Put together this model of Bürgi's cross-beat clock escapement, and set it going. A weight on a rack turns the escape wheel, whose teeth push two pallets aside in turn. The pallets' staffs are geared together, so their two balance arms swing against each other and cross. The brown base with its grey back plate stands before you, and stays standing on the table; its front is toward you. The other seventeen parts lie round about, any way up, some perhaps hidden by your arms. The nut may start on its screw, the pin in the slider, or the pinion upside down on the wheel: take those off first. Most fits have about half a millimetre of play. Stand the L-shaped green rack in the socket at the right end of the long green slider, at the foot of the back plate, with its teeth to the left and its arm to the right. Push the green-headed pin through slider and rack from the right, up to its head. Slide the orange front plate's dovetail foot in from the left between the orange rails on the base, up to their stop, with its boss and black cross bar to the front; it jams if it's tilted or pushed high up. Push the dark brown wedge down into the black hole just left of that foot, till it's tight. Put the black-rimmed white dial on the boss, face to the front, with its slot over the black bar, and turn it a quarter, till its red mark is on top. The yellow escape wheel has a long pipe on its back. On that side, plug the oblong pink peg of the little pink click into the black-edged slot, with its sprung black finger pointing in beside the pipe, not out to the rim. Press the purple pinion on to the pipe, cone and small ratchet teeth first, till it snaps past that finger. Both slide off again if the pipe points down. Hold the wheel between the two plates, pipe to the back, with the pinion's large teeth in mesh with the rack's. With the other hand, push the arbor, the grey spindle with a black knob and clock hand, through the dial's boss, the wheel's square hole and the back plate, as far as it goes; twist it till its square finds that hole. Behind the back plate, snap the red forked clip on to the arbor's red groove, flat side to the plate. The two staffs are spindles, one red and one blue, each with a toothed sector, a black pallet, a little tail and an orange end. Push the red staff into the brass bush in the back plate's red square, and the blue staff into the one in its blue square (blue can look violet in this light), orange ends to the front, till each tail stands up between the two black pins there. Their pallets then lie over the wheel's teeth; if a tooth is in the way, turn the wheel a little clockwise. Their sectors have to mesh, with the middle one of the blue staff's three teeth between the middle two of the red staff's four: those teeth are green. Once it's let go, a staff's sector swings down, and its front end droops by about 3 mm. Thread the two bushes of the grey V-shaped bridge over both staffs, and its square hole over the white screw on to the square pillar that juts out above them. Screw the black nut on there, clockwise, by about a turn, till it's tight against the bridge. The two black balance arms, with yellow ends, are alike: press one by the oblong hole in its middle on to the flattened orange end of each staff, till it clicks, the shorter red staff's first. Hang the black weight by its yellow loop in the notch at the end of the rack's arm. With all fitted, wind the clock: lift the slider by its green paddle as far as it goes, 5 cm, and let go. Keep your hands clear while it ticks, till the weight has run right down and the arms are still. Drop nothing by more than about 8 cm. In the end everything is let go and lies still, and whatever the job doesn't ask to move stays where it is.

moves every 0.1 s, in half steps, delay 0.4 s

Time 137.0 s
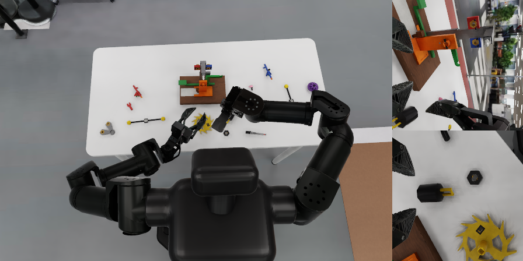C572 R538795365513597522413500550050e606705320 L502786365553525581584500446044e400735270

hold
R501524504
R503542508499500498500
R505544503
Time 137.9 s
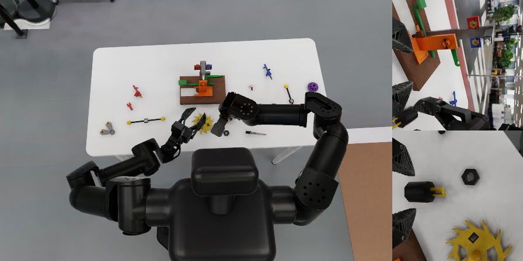C572 R538803365514597522413501549050e603709320 L502786365553525581584500446044e400735270

R501514502
R501512502
R500514503
R502514503
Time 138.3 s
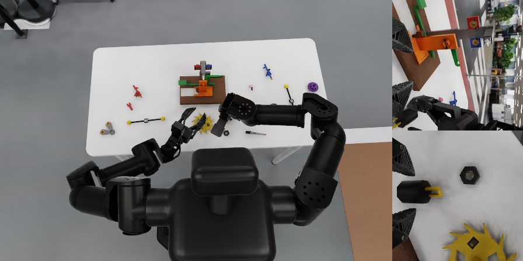C572 R539807366514597522413502549050e601710320 L502786365553525581584500446044e400735270

R501510502
hold
hold
hold
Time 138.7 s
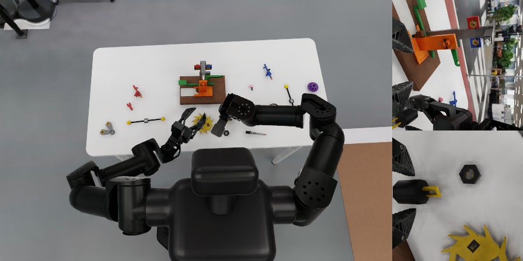C572 R539810367514597521413502549050e601711320 L502786365553525581584500446044e400735270

R499500498500500500460
R500500500500500500460
R500500500500500500460
R500500500500500500465
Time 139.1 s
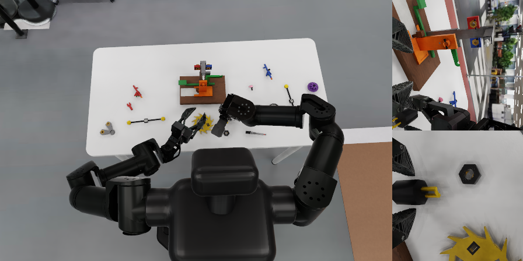C572 R539810367514597521413502549050e601711320 L502786365553525581584500446044e400735270

R500500500500500500465
R500500500500500500465
hold
hold
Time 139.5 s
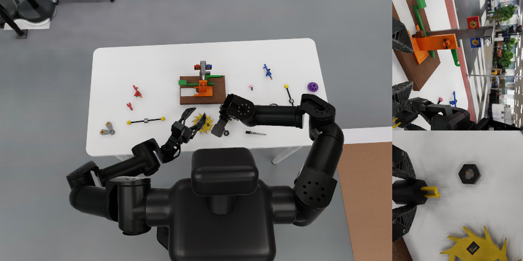C572 R539810367514597521413502549036e601711320 L502786365553525581584500446044e400735270

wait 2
R500478500
R500458500
R497446510499504506490
R495444517500508510490
R499462521501512514490
R499482521501514517490
R503492520499518518490
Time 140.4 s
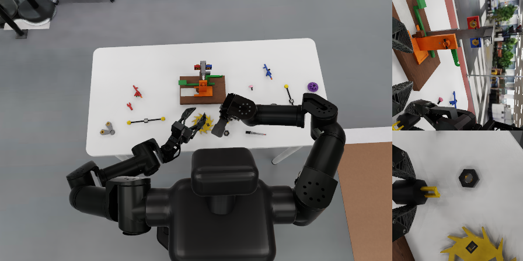C572 R539805366514597520413502549036e602710320 L502786365553525581584500446044e400735270

R502494522498520520490
R501492524497520522490
R501492524499520524490
R504492525499520521490
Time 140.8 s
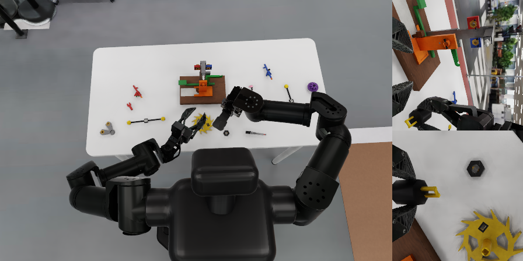C572 R538801369504598518418493557036e606708318 L502786365553525581584500446044e400735270

R504494525499520521490
R501492524499520521490
R505494522498520520490
R503492523497520522490
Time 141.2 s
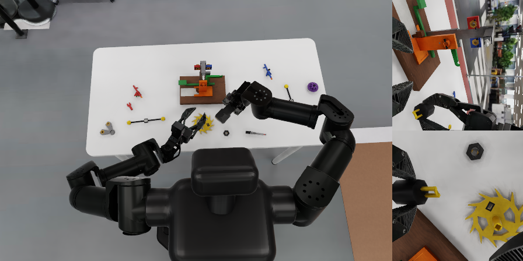C572 R537800373490598516429482568036e610709315 L502786365553525581584500446044e400735270

R504492525497520522490
R504492525499520521490
R501494524499520521490
R500494523497518522490
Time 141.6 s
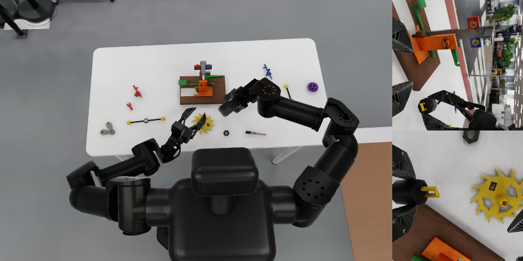C572 R537799376477596516443473577036e613711312 L502786365553525581584500446044e400735270

R503492523499518521490
R504492525499520521490
R501492524497520522490e510520480
R501492524499518524490e507520479
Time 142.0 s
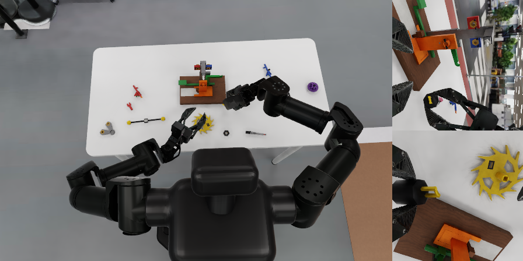C572 R536799380464592518458467585036e616713309 L502786365553525581584500446044e400735270

R500492523499520524490
R505494522497520522490
R503492523499518521490
R503492523499518521490
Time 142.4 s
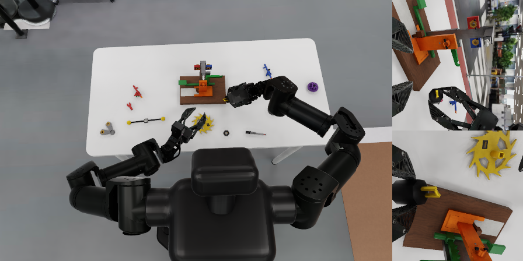C572 R536798385452585523476463590036e618716305 L502786365553525581584500446044e400735270

R500492523497520522490
R501492524497520522490
R500492523497518522490
R497490522497518522490
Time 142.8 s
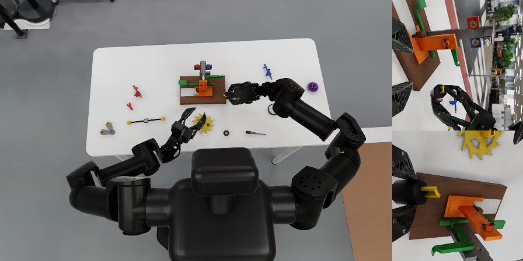C572 R536797389443577528494462592036e619719302 L502786365553525581584500446044e400735270

R497490522499518521490
R497490522500518523490
R497490522499518524490
R497490522499518524490
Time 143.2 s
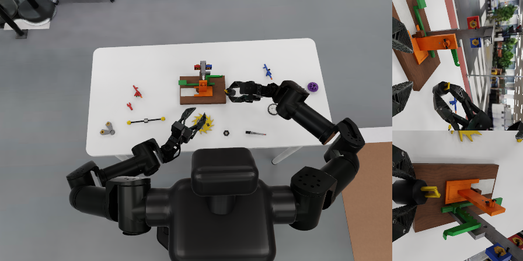C572 R536797393436569535513466593036e619722300 L502786365553525581584500446044e400735270

R496488524499518524490
R495490522497518522490
R495490522499518521490
R495488522499518524490
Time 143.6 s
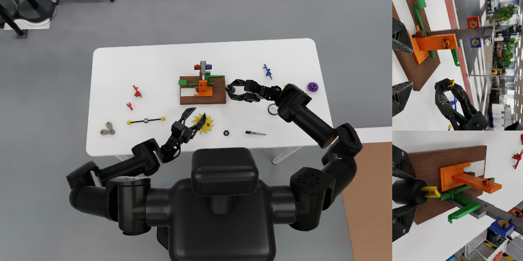C572 R536796397431558543531470590036e618726298 L502786365553525581584500446044e400735270

R497488522499518524490
R497488522499520524490
R496488524499520524490e480530485
R495490519499516521490
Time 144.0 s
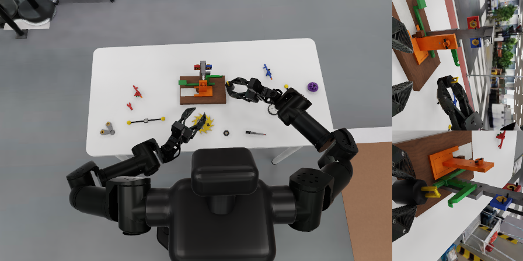C572 R535795401429548551547479586036e616730296 L502786365553525581584500446044e400735270

R495488519500514520490
R496486521499516521490
R496486524499520524490
R475490517499514518490
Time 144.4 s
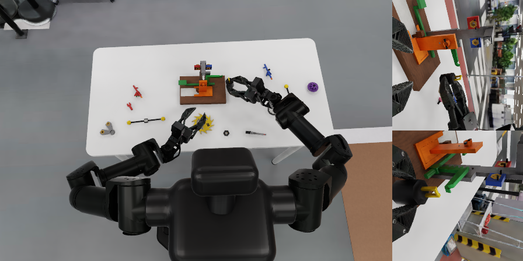C572 R535795405429538560560488579036e612735293 L502786365553525581584500446044e400735270

R455496510501506512490
R465492507502502506490
R487490506
R499490506
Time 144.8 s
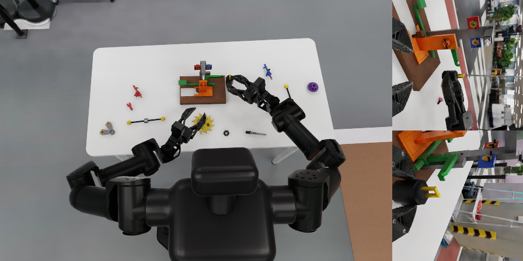C572 R534795408432530567570498571036e608739292 L502786365553525581584500446044e400735270

R499488506
R499488506
R499488506
R501488504
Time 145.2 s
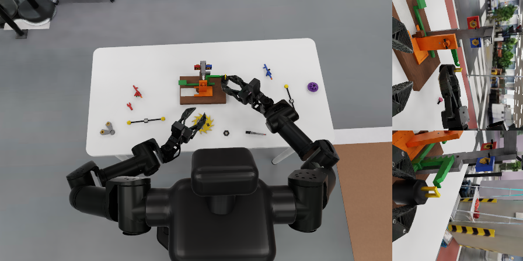C572 R530795408432529568571500571036e605741292 L502786365553525581584500446044e400735270

R501492504
R501496502
hold
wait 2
R493500501500502503490
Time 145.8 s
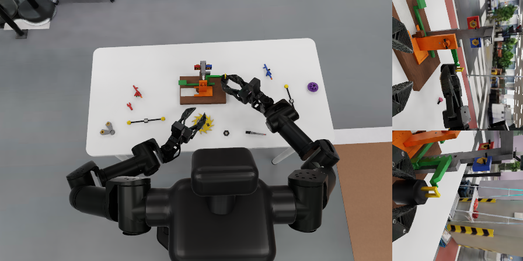C572 R529794409432528568571499571036e605741292 L502786365553525581584500446044e400735270

R488500501
R482502499
R487504500
R489506499
R490506497
R490504497
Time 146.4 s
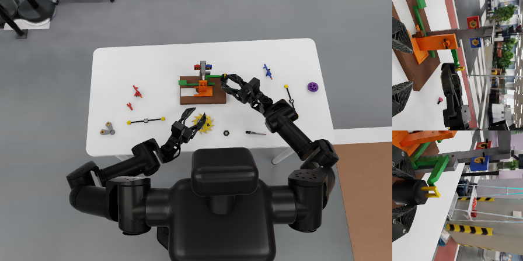C572 R528793409433527569571500570036e605741292 L502786365553525581584500446044e400735270

R490504497
R488502497
R490502497
R493502498
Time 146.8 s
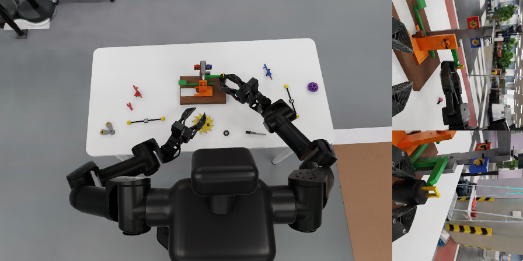C572 R527794410433527569572500570036e604742293 L502786365553525581584500446044e400735270

R494502499
R496502498
R496504498
R498504497
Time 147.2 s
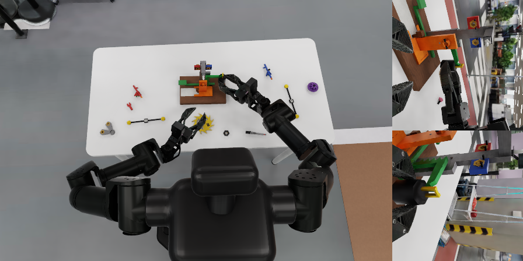C572 R526794409433527569572500570036e604742293 L502786365553525581584500446044e400735270

hold
hold
hold
R492502499
